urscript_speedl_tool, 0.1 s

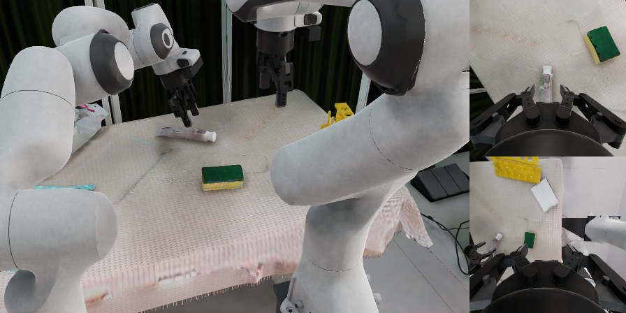R 86 532 992, 0 100 -2, 33 -2 -95, 85. L -120 760 1281, 33 94 -9, -25 -1 -97, 58. Camera 836, 0 57 82, 100 -1 0

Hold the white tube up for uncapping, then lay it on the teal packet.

speedl(in_tool([0.000, 0.000, 0.000, 0.00, 0.00, 0.00]), a=5) # right
rq_move(0) # right
speedl(in_tool([0.001, -0.007, 0.029, 0.01, 0.00, 0.03]), a=5) # left
rq_move(82) # left
